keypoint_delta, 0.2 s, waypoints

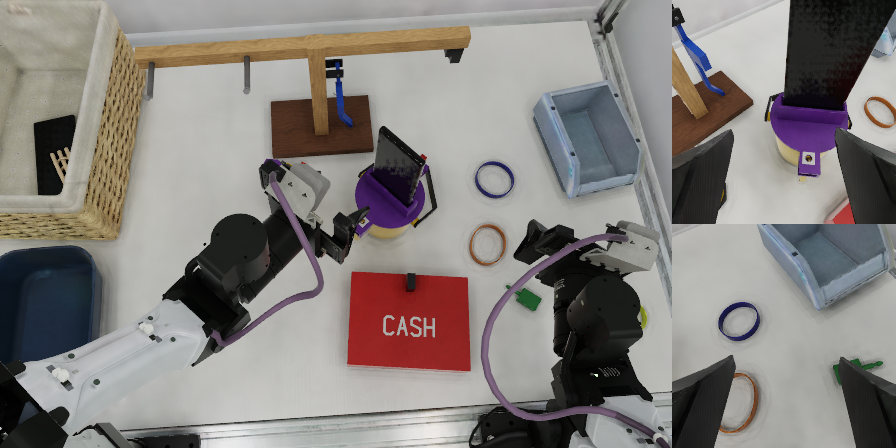R 329 709 226, 26 24 94, 94 15 -30, 80. L -5 629 265, 65 12 75, 76 -5 -65, 80. Camera 811, -1 94 33, 100 1 0

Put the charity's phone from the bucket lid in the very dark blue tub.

R500500500 L515499498509487485510481500
